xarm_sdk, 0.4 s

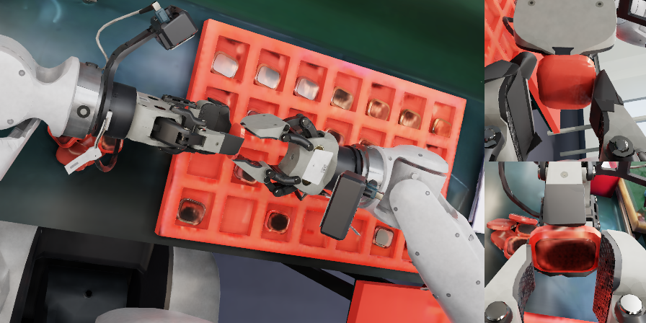R 280 4 142, 2 100 -3, 96 -1 27, 35. L 281 25 142, 0 -100 0, -27 0 96, 29. Camera 254 252 709, 1 -41 -91, 22 -89 40
right.set_servo_cartesian([279.9, 4.4, 141.8, 96.4, -74.1, 172.9])
right.set_gripper_position(244)
left.set_servo_cartesian([281.0, 24.7, 141.6, 90.0, -15.4, -0.1])
left.set_gripper_position(205)

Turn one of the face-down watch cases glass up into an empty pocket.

right.set_servo_cartesian([279.7, 4.3, 142.1, 96.7, -74.0, 172.6])
right.set_gripper_position(158)
left.set_servo_cartesian([280.8, 24.8, 141.4, 90.2, -15.4, -0.1])
left.set_gripper_position(322)
